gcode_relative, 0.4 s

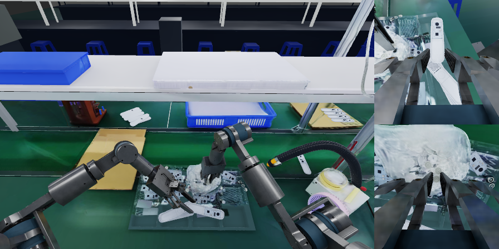R 528 -97 73, 24 2 -97, 11 -99 1, 16. L 401 -16 92, -17 -65 -75, -97 25 0, 35. Base. Camera 49 2 797, 78 0 -63, 0 -100 0

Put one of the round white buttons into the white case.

T1 G91 G1 X0.5 Y-0.5 Z18.7 A0.0 B-0.1 C-0.1 S6.5
T2 G91 G1 X0.0 Y0.0 Z0.0 A0.0 B0.0 C0.0 S14.8
